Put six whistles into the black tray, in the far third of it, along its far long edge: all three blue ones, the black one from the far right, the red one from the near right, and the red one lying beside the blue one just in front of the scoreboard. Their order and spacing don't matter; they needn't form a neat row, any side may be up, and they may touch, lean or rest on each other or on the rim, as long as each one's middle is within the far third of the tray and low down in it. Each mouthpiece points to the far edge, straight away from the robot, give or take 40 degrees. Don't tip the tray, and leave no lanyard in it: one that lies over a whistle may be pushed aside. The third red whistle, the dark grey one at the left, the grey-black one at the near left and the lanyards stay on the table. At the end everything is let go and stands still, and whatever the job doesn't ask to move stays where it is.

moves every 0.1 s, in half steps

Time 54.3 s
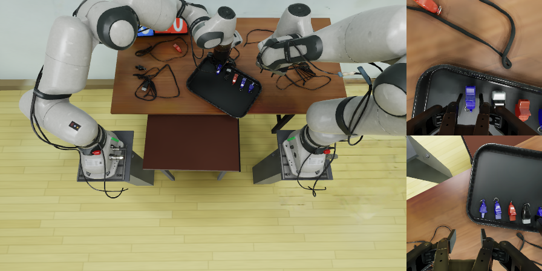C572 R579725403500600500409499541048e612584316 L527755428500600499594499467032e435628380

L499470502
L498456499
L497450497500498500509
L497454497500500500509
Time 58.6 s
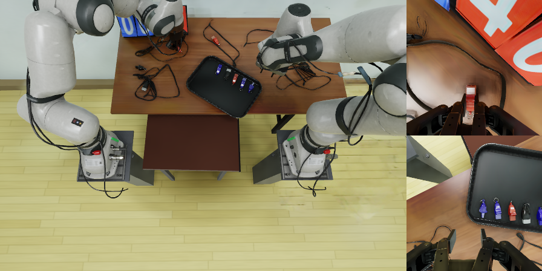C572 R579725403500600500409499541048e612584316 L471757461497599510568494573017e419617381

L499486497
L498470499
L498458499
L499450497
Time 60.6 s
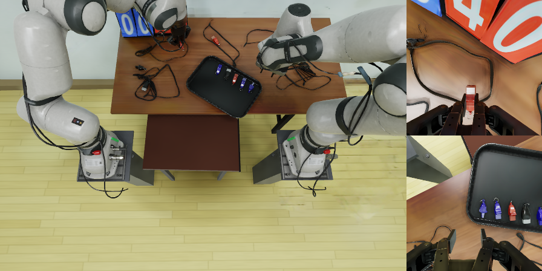C572 R579725403500600500409499541048e612584316 L477745457499599510580495560017e418610377

L556502472499536502490
L553504473499536502490
L552504474499536502490
L552502474499536502490
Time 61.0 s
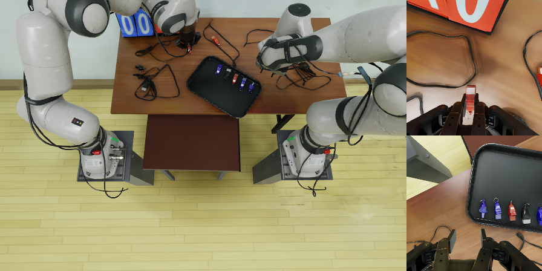C572 R579725403500600500409499541048e612584316 L488746450501600509593496535017e420611376

L552502474498536504490
L555502473498536504490
L555502473501536503490
L554504475501536503490
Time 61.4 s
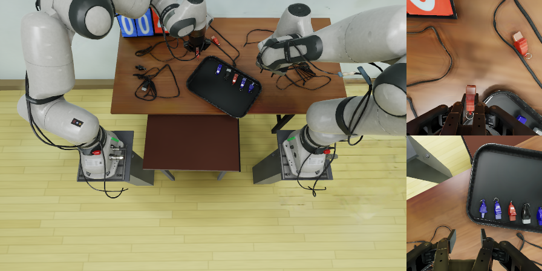C572 R579725403500600500409499541048e612584316 L500746444502600509600498508017e423613377

L552502474501536503490
L554502475499536502490
L551502476499536502490
L546504478501536503490
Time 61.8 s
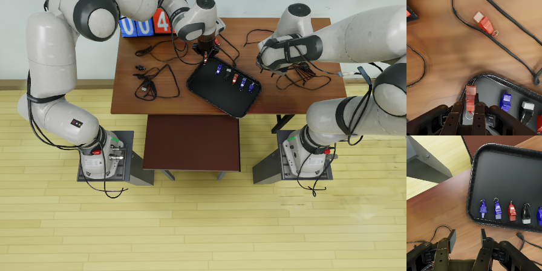C572 R579725403500600500409499541048e612584316 L511746438503600508598499480017e426616377

L539512484501530503490
L532518485501524503490
L522530494499512502490
L514536497
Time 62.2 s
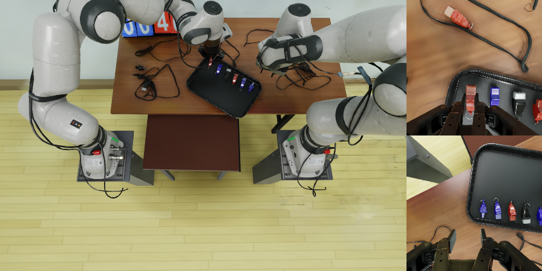C572 R579725403500600500409499541048e612584316 L517750435503600507594499467017e429619378

L506536501
L503530503
L502520505
L502514505
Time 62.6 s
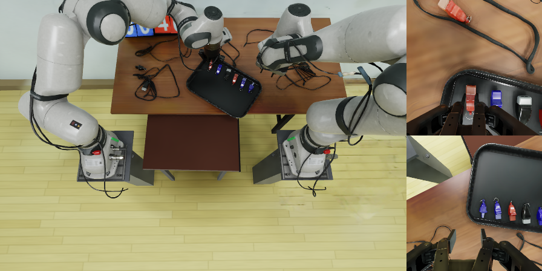C572 R579725403500600500409499541048e612584316 L517755434503600507594499467017e430623380

L503510503502500501515
L503508503502500501515
L501504503502498501515
L500504504502498501505
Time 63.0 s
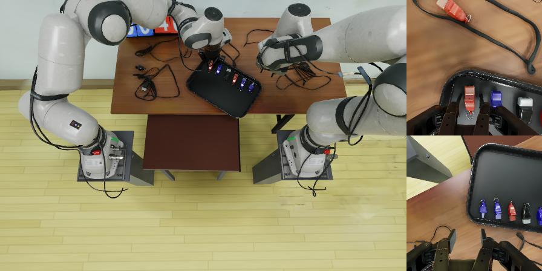C572 R579725403500600500409499541048e612584316 L517756434503600507594500467032e431623380

L501496503
L501488503
L501468503
L498454499
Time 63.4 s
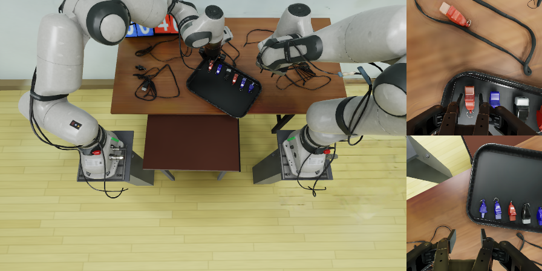C572 R579725403500600500409499541048e612584316 L518753435503600508594500467031e431622379

L497428497
L495414496
L496406498500500500510
L496408498498500499510
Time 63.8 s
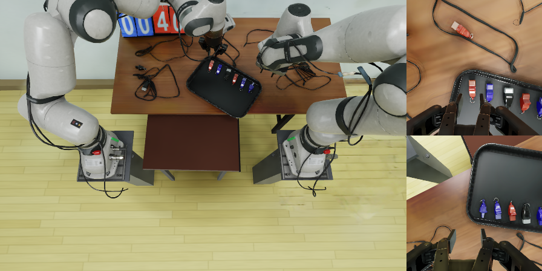C572 R579725403500600500409499541048e612584316 L518733435503600509595500467037e426613374

L497450497497500501508
L495488496
L501512498
L502508501
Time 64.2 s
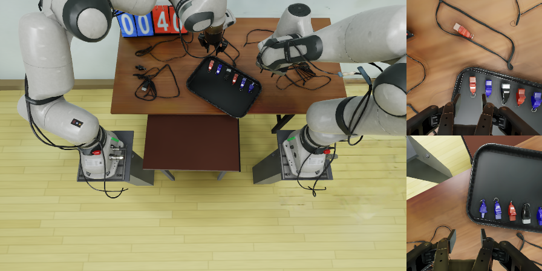C572 R579725403500600500409499541048e612584316 L517730435503600507594500467041e425610373

L500498504
hold
hold
hold
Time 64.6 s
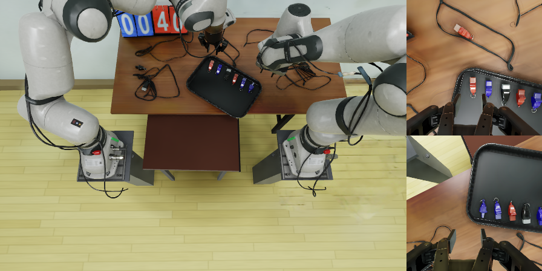C572 R579725403500600500409499541048e612584316 L517729435503600508594500467041e425611373

hold
hold
hold
hold
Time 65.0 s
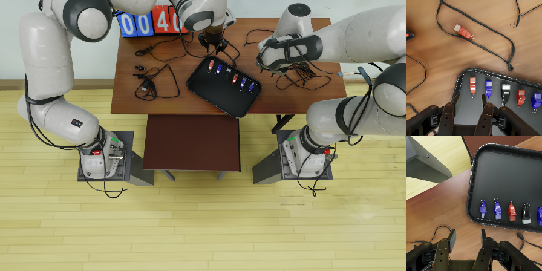C572 R579725403500600500409499541048e612584316 L517729435503600508595500467041e425611373

hold
hold
hold
hold
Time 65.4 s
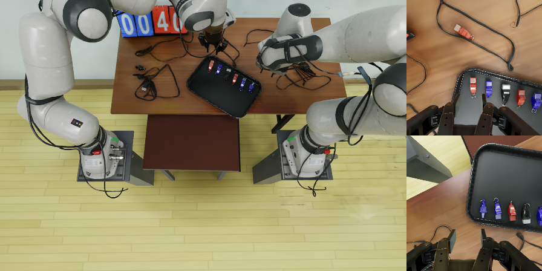C572 R579725403500600500409499541048e612584316 L517729435503600508595500467041e425611373

done
